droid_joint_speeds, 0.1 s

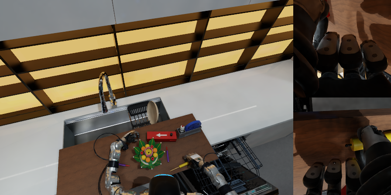R joints 20 -76 -3 -27 -6 -6 23, 222 -184 28, -19 44 -88, -93 -37 1, 23, tips 13 -88 144, 10 -122 142, 12 -90 92, 28 -90 92, 44 -95 87. L joints -33 41 -10 18 1 4 -45, 373 127 57, -19 -78 -60, 98 -19 -7, 6, tips -5 103 130, -7 121 130, 0 97 84, 14 99 85, 28 102 82. Camera -56 61 1038, 63 1 -78, 1 -100 -1

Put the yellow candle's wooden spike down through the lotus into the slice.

[0.01, 0.06, 0.08, -0.04, -0.11, 0.04, -0.07, 0.78, 0.000, 0.000, 0.000, 0.000, 0.000, 0.000, 0.000, 0.000, 0.000, 0.000, 0.000, 0.000, 0.000, 0.000, 0.000, 0.51, 0.41, 0.32, -0.55, -0.16, -0.01, -0.11, 0.87, -0.003, -0.010, 0.006, 0.000, 0.000, 0.000, 0.000, 0.000, 0.000, 0.000, 0.000, 0.000, 0.000, 0.000, 0.000]
